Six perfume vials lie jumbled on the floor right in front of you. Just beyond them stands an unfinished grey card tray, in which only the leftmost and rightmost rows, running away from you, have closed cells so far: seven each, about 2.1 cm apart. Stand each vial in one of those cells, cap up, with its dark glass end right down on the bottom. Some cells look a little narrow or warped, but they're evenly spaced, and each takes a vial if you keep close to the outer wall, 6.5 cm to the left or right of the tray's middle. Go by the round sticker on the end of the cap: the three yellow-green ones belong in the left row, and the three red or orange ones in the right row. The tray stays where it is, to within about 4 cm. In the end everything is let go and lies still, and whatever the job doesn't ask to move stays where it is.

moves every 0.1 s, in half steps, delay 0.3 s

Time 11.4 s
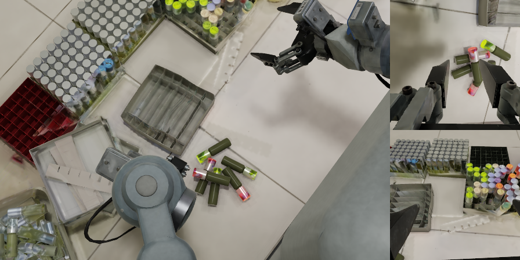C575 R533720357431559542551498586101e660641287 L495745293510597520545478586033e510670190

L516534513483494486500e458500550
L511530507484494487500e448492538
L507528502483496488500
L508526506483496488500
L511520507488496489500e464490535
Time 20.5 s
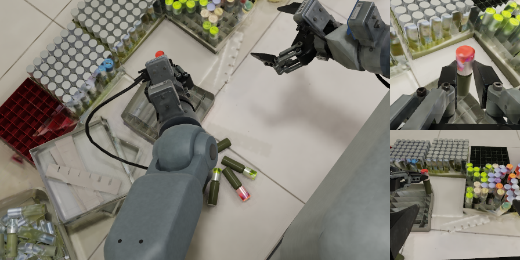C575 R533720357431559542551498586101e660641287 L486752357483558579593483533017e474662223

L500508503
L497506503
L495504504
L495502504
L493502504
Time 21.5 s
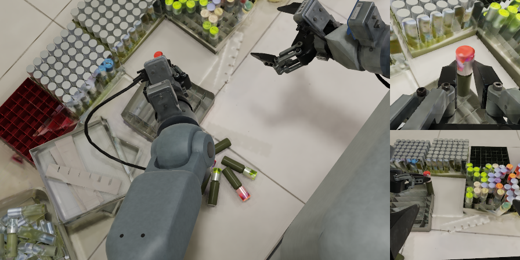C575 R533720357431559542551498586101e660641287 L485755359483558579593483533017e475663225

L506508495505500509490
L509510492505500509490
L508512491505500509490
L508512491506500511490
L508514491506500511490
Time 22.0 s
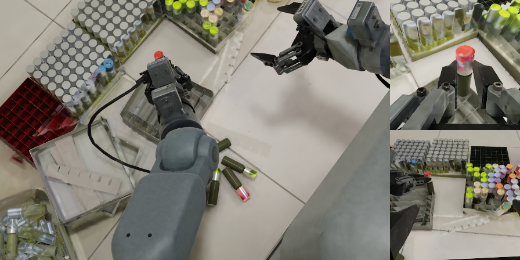C575 R533720357431559542551498586101e660641287 L485756359480555581593486533017e477665225

L509516492506500511490
L508518494505500512490e527516501
L506518492503500510490
L504518492505498509490
L501514494505500509490
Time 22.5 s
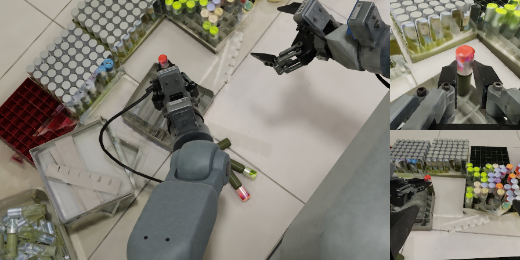C575 R533720357431559542551498586101e660641287 L487758358475547585595493532017e481667226

L505516493502500506490
L501510494
L500506497
hold
hold
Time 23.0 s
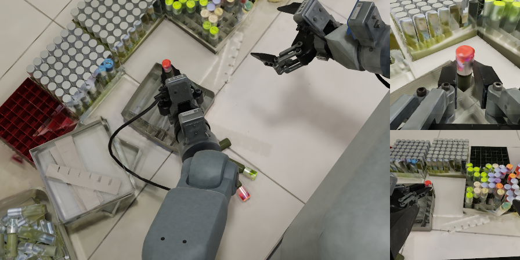C575 R533720357431559542551498586101e660641287 L488761357471542586595499532017e486670227

hold
hold
L500502497500500500514
L502502499500500500512
L502502499500500500510
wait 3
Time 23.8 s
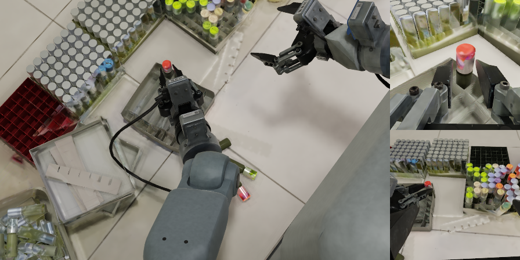C575 R533720357431559542551498586101e660641287 L488761356471542586595499532026e486670227

hold
L502484496
L502472490
L504454483
L505442481
L508458485499498483500
L509482490496494467500
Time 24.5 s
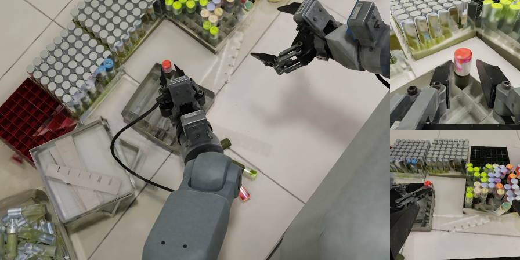C575 R533720357431559542551498586101e660641287 L489758355471542586595499532027e485669225

L502492490496492464500
L503494487496490464500e502496465
L505498481493490464500e505498462
L508498478492488462500
L506496476493486464500
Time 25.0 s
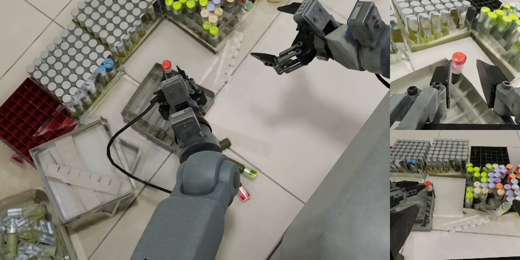C575 R533720357431559542551498586101e660641287 L491752351477550583591480537027e480666217

L508496475493486464500
L511500473491486464500
L508500472490486466500
L508500472490486466500
L509504467487484466500
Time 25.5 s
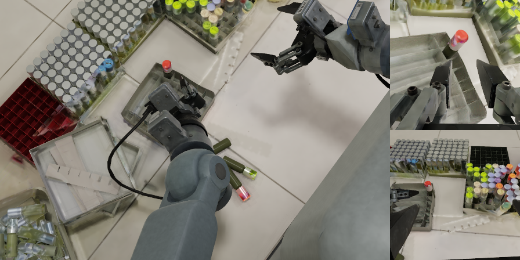C575 R533720357431559542551498586101e660641287 L494753345487563577575455549027e481665209

L507502468487482469500e515502474
L510502468487482469500e518504475
L510504465486482467500
L507504465484482469500
L507504465486480470500
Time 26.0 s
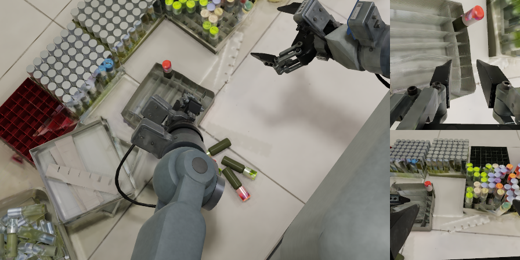C575 R533720357431559542551498586101e660641287 L497754337498573569550442564027e482665204

L510506465484480472500
L511510463483480473500
L509508467483478473500
L510508468483478473500e525510492
L508508470481478474500e525512495
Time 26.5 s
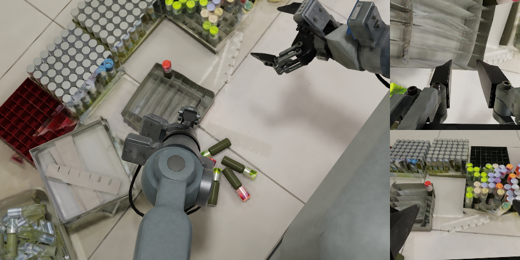C575 R533720357431559542551498586101e660641287 L501757328509581558521442578027e485665200

L511510473481478474500
L508512472480476475500
L507514474478476477500
L508514475479476478500
L506516476478476479500
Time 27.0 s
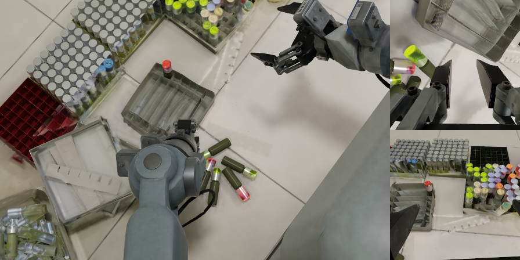C575 R533720357431559542551498586101e660641287 L504759320519587546492455589027e490667199

L505518475476478481500
L501510489485486489500
L498508491487486490500
L501510489485486489500
L501510492485486489500
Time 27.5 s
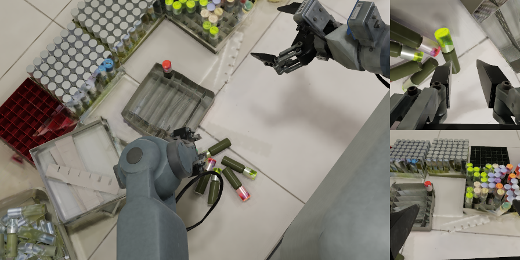C575 R533720357431559542551498586101e660641287 L507763314527590533467476591027e493670202

L496506495491490492500e515508511
L497506497491490492500e514510514
L501512492487486490500
L502514490484484490500
L498508494488490495500
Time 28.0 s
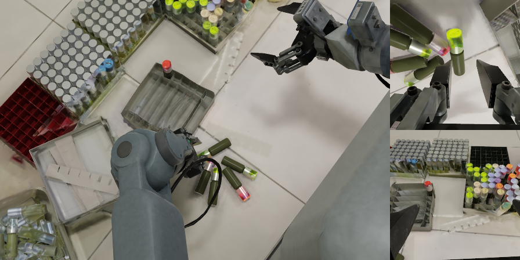C575 R533720357431559542551498586101e660641287 L508765312532591527456489589027e495671206

L496502501495496497500
L497500503
hold
hold
hold
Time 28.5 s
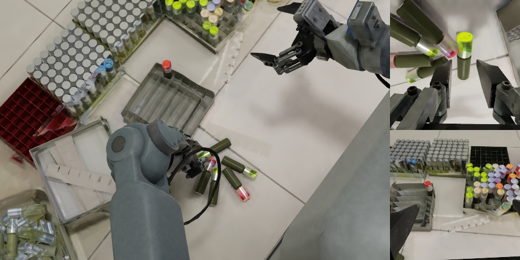C575 R533720357431559542551498586101e660641287 L508767311535591521449500586027e496673209

L496510501
L494520502
L494518502
L497516503
L498516501
L500518500
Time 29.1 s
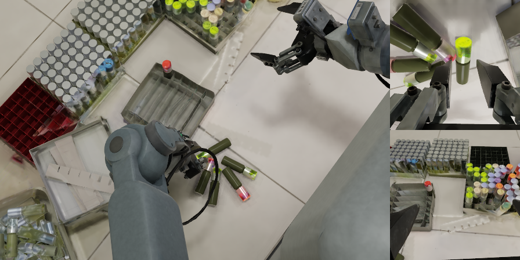C575 R533720357431559542551498586101e660641287 L508769311535591521449500586027e497673210

L502512499
L500512500
L500514500
L500512500
L500508500
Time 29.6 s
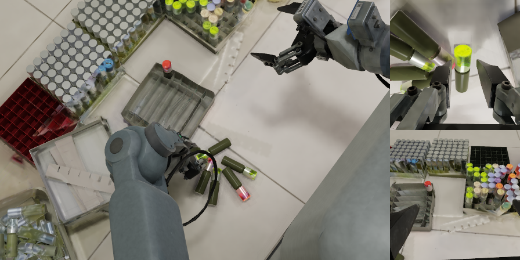C575 R533720357431559542551498586101e660641287 L507772311536591521448500586027e497673211

L500508500
L500506500501500502473
L500504500501500502473
L502502499500500500482
L502500499500500500484
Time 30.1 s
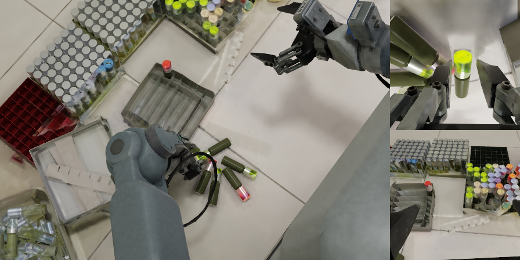C575 R533720357431559542551498586101e660641287 L507775311535591521448500586023e497674212

L502500499500500500484
L502502499498500501484
hold
hold
hold
hold
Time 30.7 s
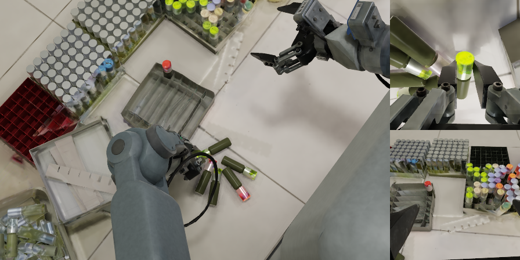C575 R533720357431559542551498586101e660641287 L507775311535591521448500586017e497674212

L499492498
L499482498
L498464501
L498450501
L494446508514510507490
L489446512523520515490
L485452510524524519490
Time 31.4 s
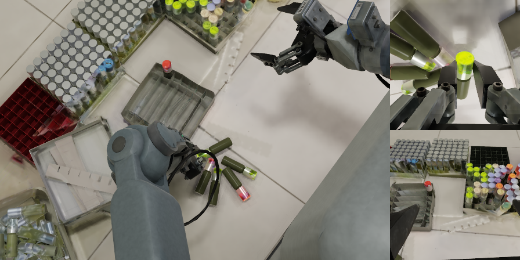C575 R533720357431559542551498586101e660641287 L507770311535592520448501586017e497673210

L486452514525526521490
L482456515524526522490
L480460514522526521490
L478464518521524522490
L471466519520524525490e491486476
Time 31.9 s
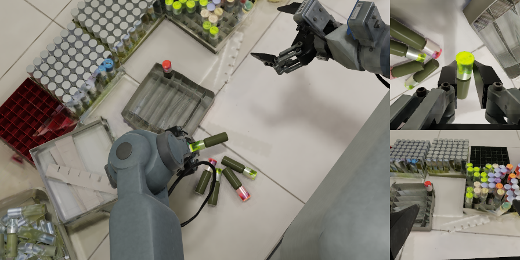C575 R533720357431559542551498586101e660641287 L503759313525592531466478592017e493669202

L473468520520524525490e491488479
L473472517519524523490
L470476517518524524490
L467478520517524527490
L467480520516524528490
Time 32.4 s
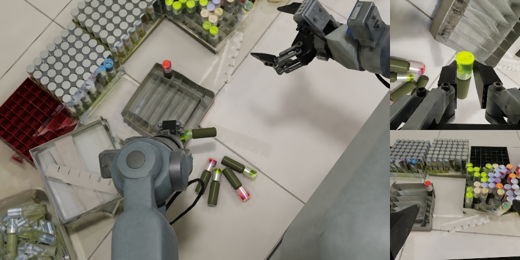C575 R533720357431559542551498586101e660641287 L497752317514589543494457590017e489666196

L468482518516522528490
L468484521516522528490
L468488518513522528490
L466490518511522529490
L464494517510520531490
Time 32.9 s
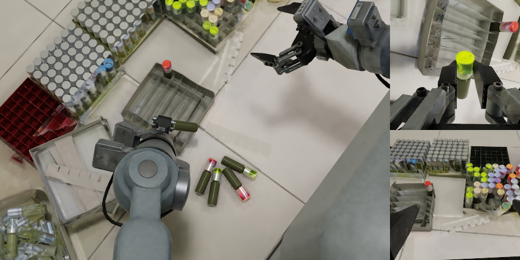C575 R533720357431559542551498586101e660641287 L488747322502584554524447581017e484662193

L466498515508520532490e496498498
L469498516508520532490e499498498
L473500515510518531490
L473502515508518532490
L472506510506518532490
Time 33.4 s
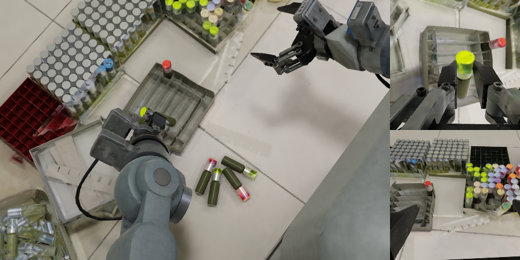C575 R533720357431559542551498586101e660641287 L479745326490577563554451568017e481660193

L475504510504514530490
L484504506504510520490
L489504506501508517490
L485502507502510522490
L486502509504510523490
